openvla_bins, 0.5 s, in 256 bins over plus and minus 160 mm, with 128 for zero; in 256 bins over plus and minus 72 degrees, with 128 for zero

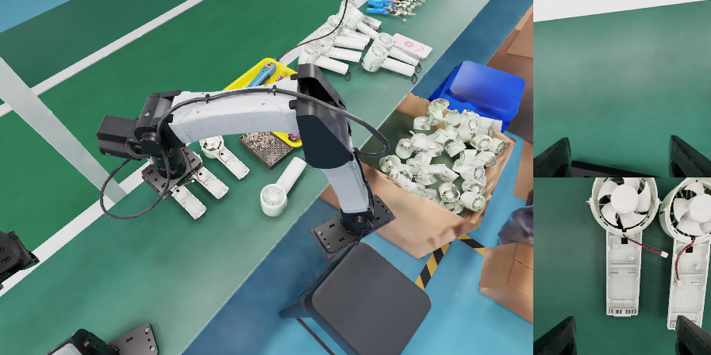R -204 8 658, -17 34 92, 66 -66 37, 61. L -447 167 511, -13 37 92, 73 -59 34, 61. Camera 698, -1 -50 -87

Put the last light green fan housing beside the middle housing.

done
